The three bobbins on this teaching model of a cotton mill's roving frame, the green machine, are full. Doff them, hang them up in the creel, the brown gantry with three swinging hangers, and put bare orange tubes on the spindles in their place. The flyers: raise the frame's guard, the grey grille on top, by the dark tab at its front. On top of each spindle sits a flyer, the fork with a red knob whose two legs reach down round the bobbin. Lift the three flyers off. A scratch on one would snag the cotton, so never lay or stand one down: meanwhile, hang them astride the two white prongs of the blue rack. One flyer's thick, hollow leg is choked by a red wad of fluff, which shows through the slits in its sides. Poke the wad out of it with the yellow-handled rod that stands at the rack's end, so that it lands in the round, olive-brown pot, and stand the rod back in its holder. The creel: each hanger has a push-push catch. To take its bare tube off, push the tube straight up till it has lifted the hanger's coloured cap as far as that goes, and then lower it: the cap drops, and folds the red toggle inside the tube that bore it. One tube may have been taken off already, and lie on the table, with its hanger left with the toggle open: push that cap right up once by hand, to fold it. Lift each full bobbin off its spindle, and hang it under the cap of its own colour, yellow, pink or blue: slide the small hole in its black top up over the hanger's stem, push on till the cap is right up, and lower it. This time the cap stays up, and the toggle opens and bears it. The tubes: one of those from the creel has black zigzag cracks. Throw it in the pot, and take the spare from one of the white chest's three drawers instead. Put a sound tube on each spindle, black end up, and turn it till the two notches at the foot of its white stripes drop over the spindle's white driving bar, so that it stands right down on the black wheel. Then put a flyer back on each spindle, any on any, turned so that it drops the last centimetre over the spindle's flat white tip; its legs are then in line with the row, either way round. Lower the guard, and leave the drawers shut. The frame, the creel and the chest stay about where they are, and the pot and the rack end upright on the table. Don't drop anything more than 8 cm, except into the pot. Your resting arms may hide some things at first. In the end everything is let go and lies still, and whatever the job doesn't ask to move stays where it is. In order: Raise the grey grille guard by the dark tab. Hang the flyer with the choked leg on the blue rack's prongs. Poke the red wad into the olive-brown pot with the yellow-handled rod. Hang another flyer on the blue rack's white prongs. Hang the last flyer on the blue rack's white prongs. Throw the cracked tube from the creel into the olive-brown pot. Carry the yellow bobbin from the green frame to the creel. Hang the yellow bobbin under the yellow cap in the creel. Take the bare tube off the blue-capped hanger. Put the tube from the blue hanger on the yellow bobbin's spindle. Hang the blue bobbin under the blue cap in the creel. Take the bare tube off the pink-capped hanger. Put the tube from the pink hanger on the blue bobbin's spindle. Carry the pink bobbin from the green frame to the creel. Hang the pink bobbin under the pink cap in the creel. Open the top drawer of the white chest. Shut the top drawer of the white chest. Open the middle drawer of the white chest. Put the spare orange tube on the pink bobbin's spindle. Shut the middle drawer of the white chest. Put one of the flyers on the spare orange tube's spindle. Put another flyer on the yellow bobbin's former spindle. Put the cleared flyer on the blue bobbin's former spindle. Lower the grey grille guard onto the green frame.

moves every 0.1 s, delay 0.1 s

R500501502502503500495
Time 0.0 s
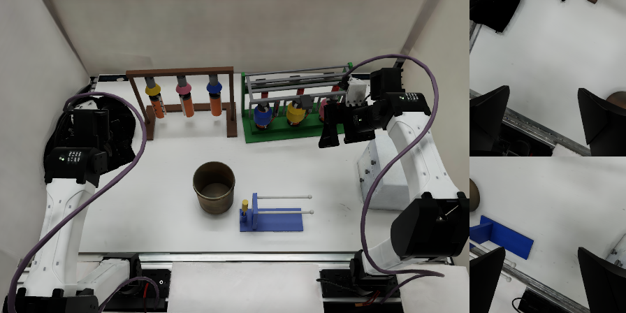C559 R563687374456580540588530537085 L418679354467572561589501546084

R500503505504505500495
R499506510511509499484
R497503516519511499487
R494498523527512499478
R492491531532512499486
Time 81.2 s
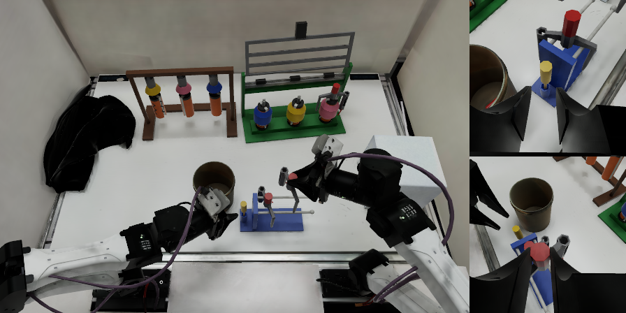C559 R529673339414524544545498589020 L497703331577523559560500420032

R499500498
hold
hold
hold
hold
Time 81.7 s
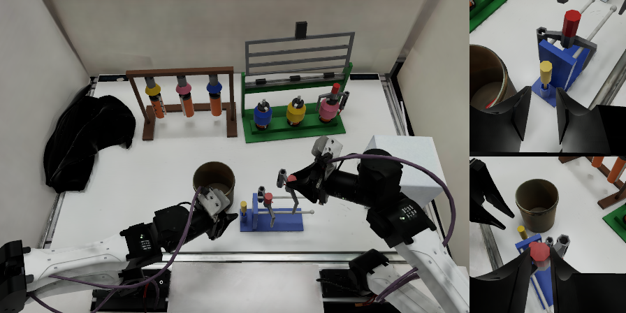C559 R529673338413524542543499590020 L497703331577523559560500420032

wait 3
R501506501
R501511502500500500490
R501518503
R501517505
R500514505503500502490
R500511505505500503490
R499516503505500502490
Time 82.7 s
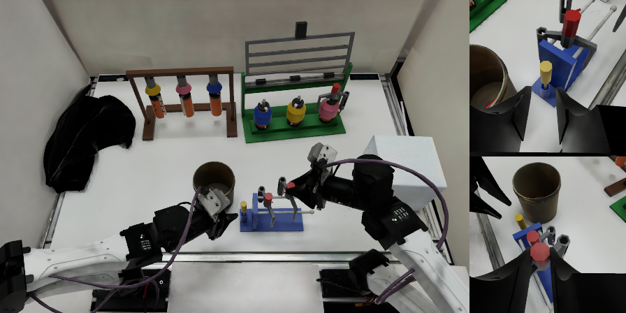C559 R529683338413527542544501590020 L497703331577523559560500420032

R499521502504499502490
R498513503504499502490
R498508505505500503490
R498505504506500503490
R498507504505500503490
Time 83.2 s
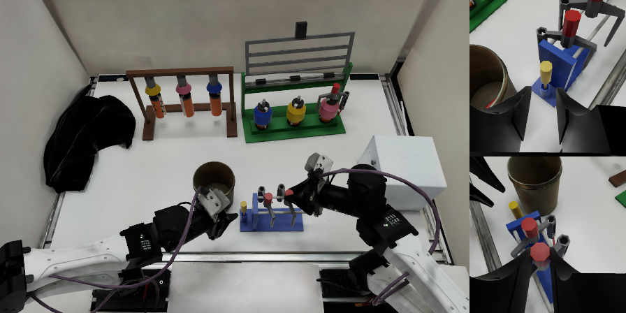C559 R529693338413528542544502590020 L497703331577523559560500420032

R499504504505500503490
R498500505505500503490
R498498505505500503490
R498499504505500503490
R498498504504500502490
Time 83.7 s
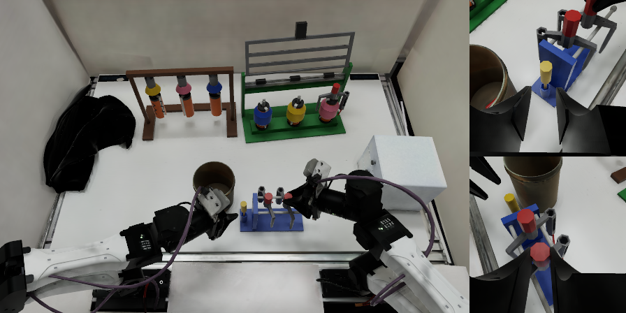C559 R529698338413527542544501590020 L497703331577523559560500420032

R498499503504500502490
R499500503504500502490
R500501504504500502490
R500501503
R500500502
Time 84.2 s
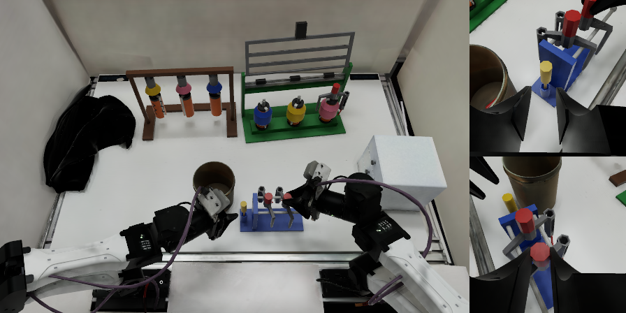C559 R529698338413524542543499590020 L497703331577523559560500420032

R500498501
R499498501
R499498501
R500498501
R500498501
R500498501
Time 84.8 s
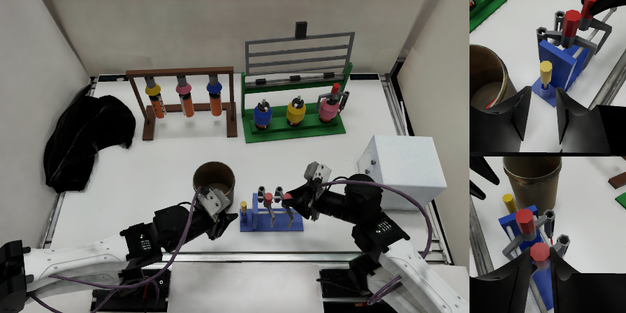C559 R529698338413524542543498590020 L497703331577523559560500420032

hold
hold
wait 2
R500499501500500500527
R500499500500500500528
R500499500500500500524
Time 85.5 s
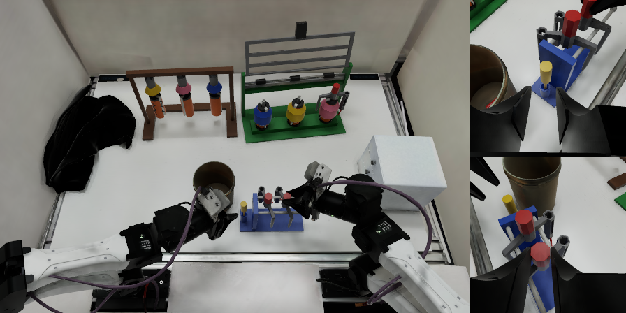C559 R529698339412522543543498590045 L497703331577523559560500420032

hold
hold
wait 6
R503498495500498500500
R505494489501495500500
R512488485501494500500
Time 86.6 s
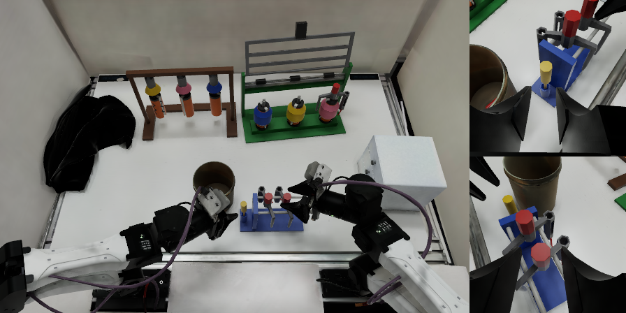C559 R530699338412524542543499590046 L497703331577523559560500420032

R517482481503494500500
R524479489501500499500
R529483495498506498500
R531489508495513497500
R531496518494518497500
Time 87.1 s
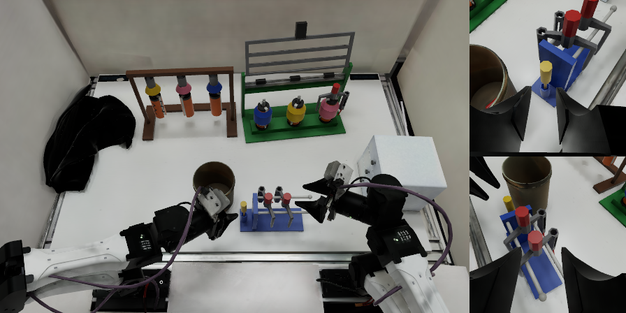C559 R540689338416521550550495586046 L497703331577523559560500420032

R521500514495513498500
R520500521496516498500
R523499529497521498500
R525498538499527499500
R526496544500530499500
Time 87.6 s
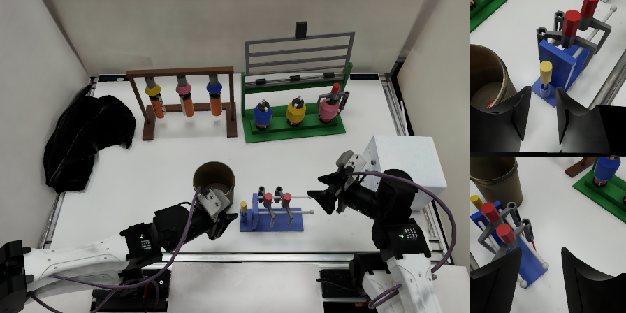C559 R548690345429526565567498574046 L497703331577523559560500420032

R524494547502532500500
R522494548503533500500
R521493549504534501500
R521492550505535501500
R522490550505536502500
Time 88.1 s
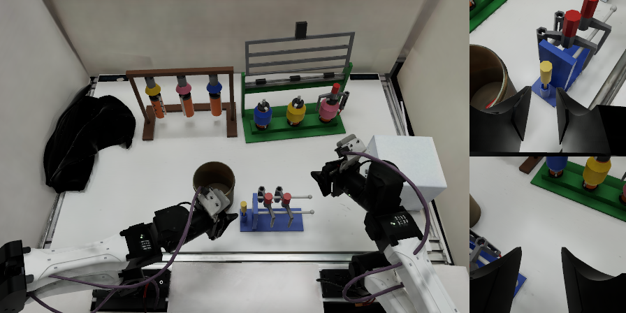C559 R553692359453530583587498550046 L497703331577523559560500420032

R521487550506537502500
R521481550508537502500
R520473550510537503500
R520471550511537504500
R519469549511536504500
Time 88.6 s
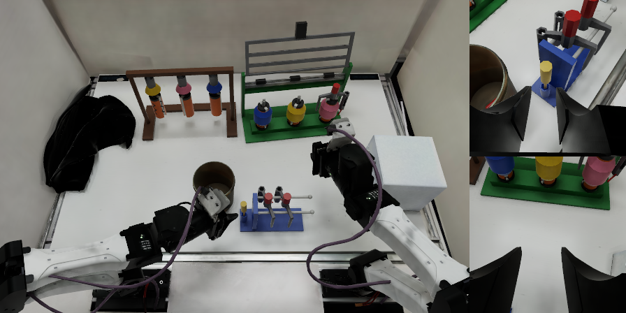C559 R557696375487535593599495516046 L497703331577523559560500420032

R517471549510535505500
R516474548509533504500
R517476548509532504500
R518479547508531504500
R515482532508524504500
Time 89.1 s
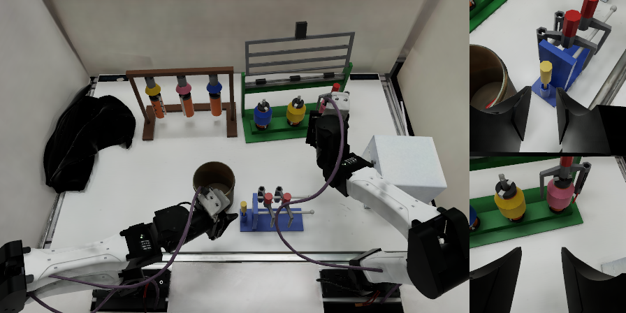C559 R561691394519531593598495481046 L497703331577523559560500420032

R517485531507523503500
R521487532506524503500
R518487531505521502500
R521493532503521502500
R523498526501520501500
